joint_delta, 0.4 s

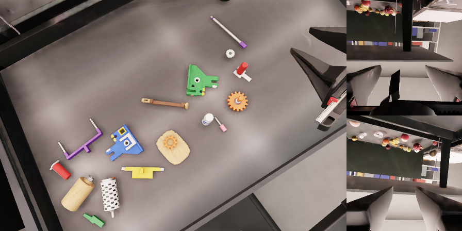R joints 5 48 26 0 -2 -7, 316 -209 495, 91 12 -39, -18 98 -12, 36. L joints 1 3 0 -2 0 -2, 246 258 457, 99 4 -12, -4 100 -4, 84. Camera 298 22 767, 16 -11 -98, -58 -81 -1

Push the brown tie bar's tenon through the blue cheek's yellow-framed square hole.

R537863700528467438492
